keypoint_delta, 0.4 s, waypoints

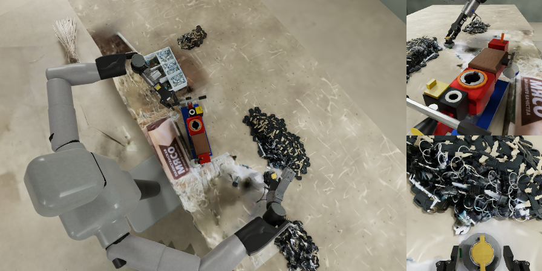R 357 1003 42, 30 77 57, 88 1 -48, 56. L -133 939 390, 64 41 -65, -71 0 -70, 25. Camera 1046, 1 97 24, 100 -1 0

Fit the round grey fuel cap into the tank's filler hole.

R501511502549501472450499526 L500500500497500497503500503
